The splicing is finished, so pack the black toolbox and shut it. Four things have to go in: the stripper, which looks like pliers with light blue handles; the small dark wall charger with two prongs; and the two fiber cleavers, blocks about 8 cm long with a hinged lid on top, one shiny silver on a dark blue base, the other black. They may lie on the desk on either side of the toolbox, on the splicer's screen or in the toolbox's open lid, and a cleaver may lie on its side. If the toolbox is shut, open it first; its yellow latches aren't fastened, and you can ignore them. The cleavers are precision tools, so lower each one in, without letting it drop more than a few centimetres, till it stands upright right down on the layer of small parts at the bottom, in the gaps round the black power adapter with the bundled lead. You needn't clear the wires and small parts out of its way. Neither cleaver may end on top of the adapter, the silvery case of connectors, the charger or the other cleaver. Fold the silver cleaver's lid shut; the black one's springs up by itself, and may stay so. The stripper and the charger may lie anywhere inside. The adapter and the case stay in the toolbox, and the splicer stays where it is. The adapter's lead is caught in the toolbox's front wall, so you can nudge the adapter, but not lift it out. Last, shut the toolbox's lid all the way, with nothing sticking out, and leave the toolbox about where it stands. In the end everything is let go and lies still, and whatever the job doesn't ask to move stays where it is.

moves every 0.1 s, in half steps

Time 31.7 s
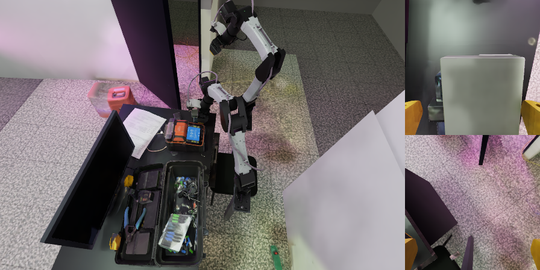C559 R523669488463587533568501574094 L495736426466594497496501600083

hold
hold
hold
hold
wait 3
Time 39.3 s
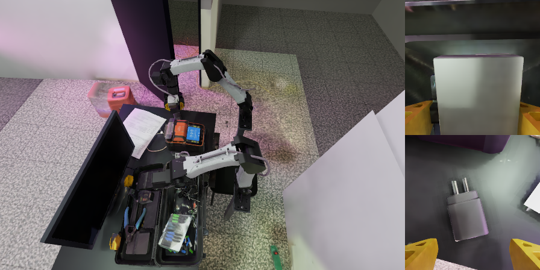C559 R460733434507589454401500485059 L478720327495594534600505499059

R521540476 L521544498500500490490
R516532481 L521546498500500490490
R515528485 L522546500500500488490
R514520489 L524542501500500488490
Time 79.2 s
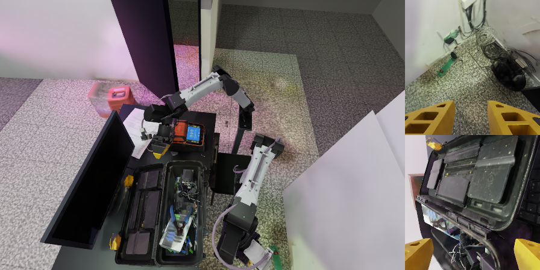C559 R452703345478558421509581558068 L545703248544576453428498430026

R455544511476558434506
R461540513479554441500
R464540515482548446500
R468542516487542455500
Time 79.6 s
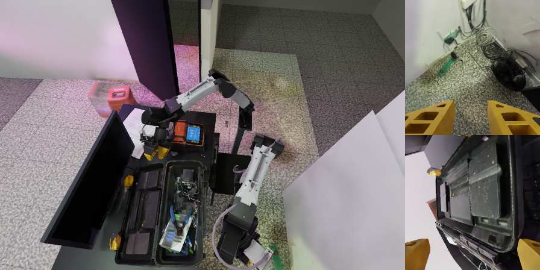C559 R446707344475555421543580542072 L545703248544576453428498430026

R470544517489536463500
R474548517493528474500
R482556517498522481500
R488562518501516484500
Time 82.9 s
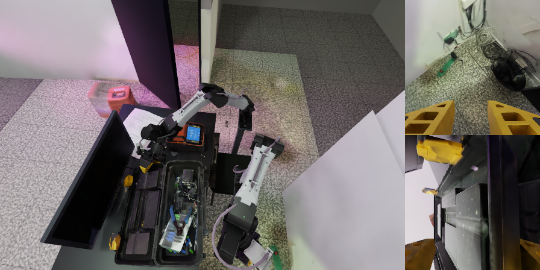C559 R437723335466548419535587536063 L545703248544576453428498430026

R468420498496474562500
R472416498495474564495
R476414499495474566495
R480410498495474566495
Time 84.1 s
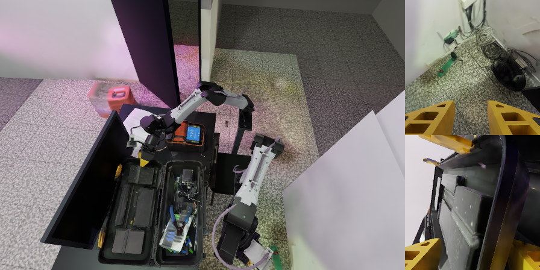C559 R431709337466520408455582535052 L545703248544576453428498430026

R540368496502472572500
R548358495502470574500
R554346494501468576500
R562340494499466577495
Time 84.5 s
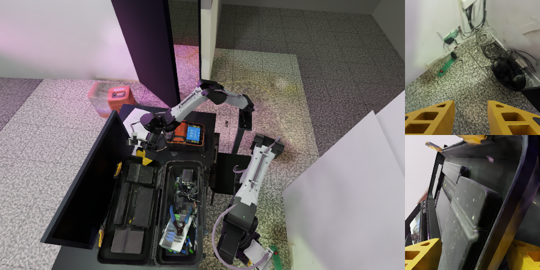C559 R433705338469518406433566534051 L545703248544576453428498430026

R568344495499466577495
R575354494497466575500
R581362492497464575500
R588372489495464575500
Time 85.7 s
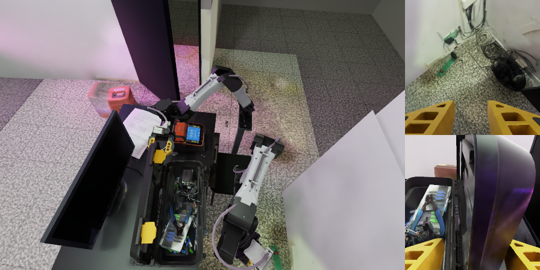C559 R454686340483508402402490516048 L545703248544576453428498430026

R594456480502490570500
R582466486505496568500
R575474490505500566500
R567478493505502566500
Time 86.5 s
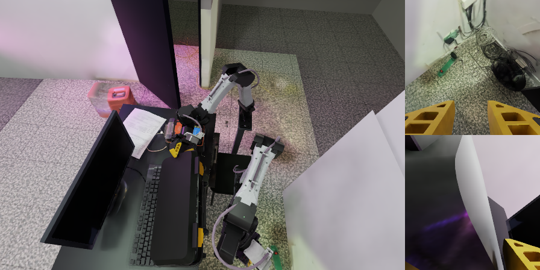C559 R477694338483509402425434507049 L545703248544576453428498430026

R547482497507502567508
R542474496512500565507
R536464493516498564500
R534452492518496563500
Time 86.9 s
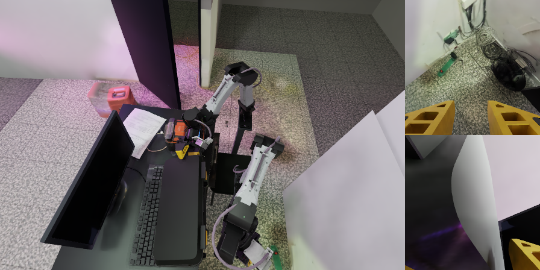C559 R482698338480515403445417498058 L545703248544576453428498430026

R534454491522494563500
R534456491522490562505
R533456488522490562505
R531458490524490556507
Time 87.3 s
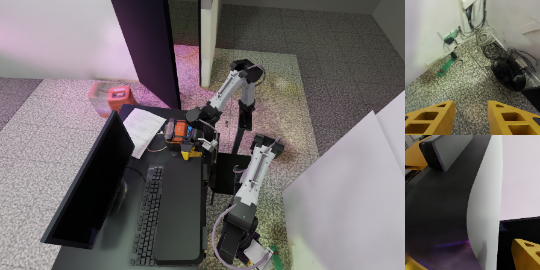C559 R485700338479526406463409483062 L545703248544576453428498430026

R529460489527490550505
R525466495528492536510
R522472502528494524508
R519474516519494516500
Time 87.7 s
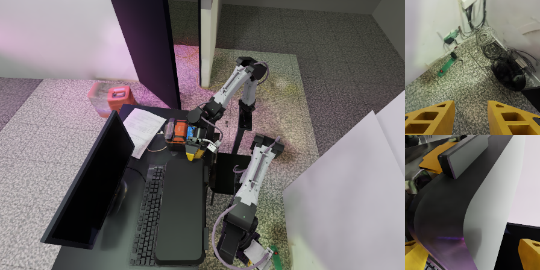C559 R489701340477541412476410464074 L545703248544576453428498430026

R518472522510496512500
R518466532502496511500
R518458544498496510500
R521452559496496507500
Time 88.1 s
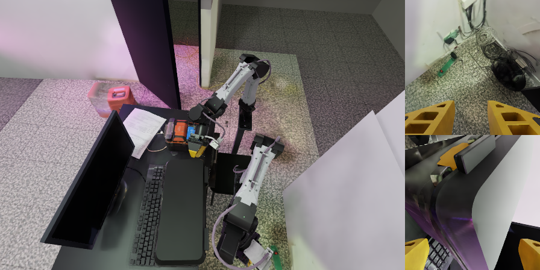C559 R491701346477547415478412457074 L545703248544576453428498430026

R526448562495496507500
R531440557493494507500
R533436551493492507500
R528440542493492505500
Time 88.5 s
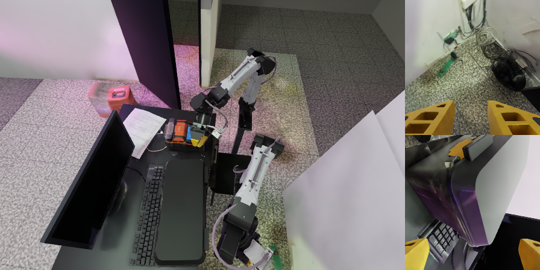C559 R494696356475548416479412457074 L545703248544576453428498430026

R526446536493492505500
R524454523493492505500
R521458516493492505500
R519464508493492503500
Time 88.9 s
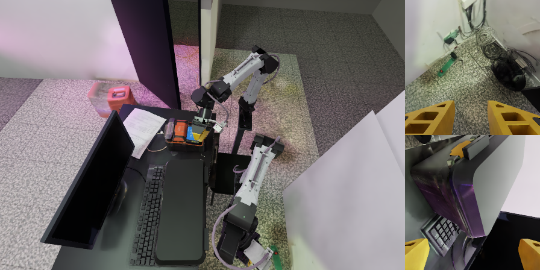C559 R495693361476547415479412457074 L545703248544576453428498430026

R516468503493492503500
R515468499493494505500
R513468498493494505500
R513468498493494505500
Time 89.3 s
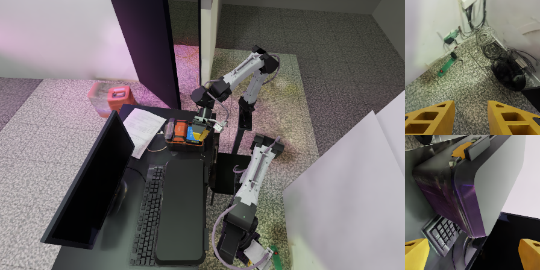C559 R495693361476547415479412457074 L545703248544576453428498430026

R513468498493494505500
R510472500493496503500
R506480499
R502488498
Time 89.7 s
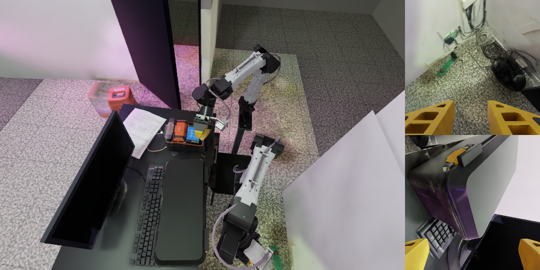C559 R497690361478545413482411459074 L545703248544576453428498430026

R498492498
R498494500
R496492499
R496492499
R496492499
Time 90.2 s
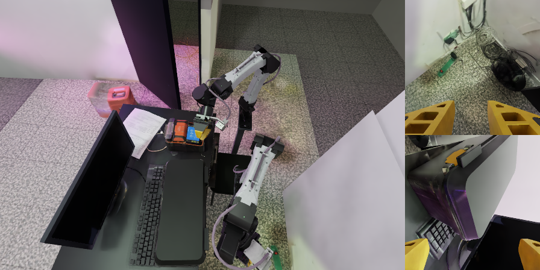C559 R497690361478545413482411459074 L545703248544576453428498430026

R498496500
hold
hold
hold
hold
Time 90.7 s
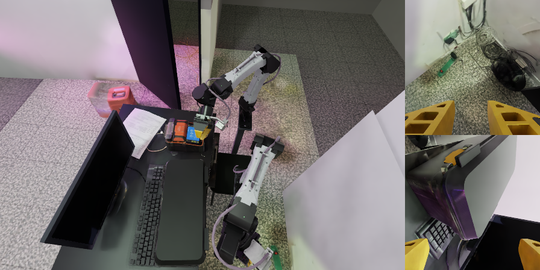C559 R497689361478544413481411459074 L545703248544576453428498430026

hold
hold
hold
hold
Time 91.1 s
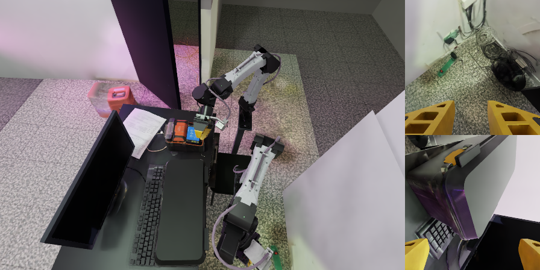C559 R497689361478544413481411459074 L545703248544576453428498430026

hold
hold
hold
hold
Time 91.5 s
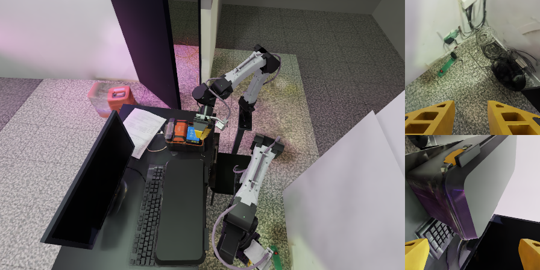C559 R497689361478544413481411459074 L545703248544576453428498430026

done
